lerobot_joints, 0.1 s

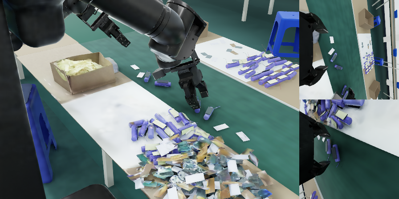R joints -53 -14 98 -68 43 41 77, 492 -132 32, 22 -41 -88, 88 48 0, 83. L joints 12 12 3 -133 -11 77 -29, 424 262 151, 66 -17 -73, -24 -97 0, 105. Camera -246 -875 655, 49 71 -51, 82 -57 0
{"right_j1.pos": -53.1, "right_j2.pos": -13.8, "right_j3.pos": 98.4, "right_j4.pos": -68.0, "right_j5.pos": 42.6, "right_j6.pos": 41.5, "right_j7.pos": 76.6, "right_grip.pos": 77, "left_j1.pos": 11.8, "left_j2.pos": 11.7, "left_j3.pos": 3.0, "left_j4.pos": -133.2, "left_j5.pos": -10.8, "left_j6.pos": 77.3, "left_j7.pos": -29.2, "left_grip.pos": 97}

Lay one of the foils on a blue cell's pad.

{"right_j1.pos": -52.0, "right_j2.pos": -17.5, "right_j3.pos": 93.1, "right_j4.pos": -69.1, "right_j5.pos": 38.1, "right_j6.pos": 42.3, "right_j7.pos": 75.8, "right_grip.pos": 71, "left_j1.pos": 11.8, "left_j2.pos": 11.7, "left_j3.pos": 3.0, "left_j4.pos": -133.2, "left_j5.pos": -10.8, "left_j6.pos": 77.3, "left_j7.pos": -29.2, "left_grip.pos": 98}
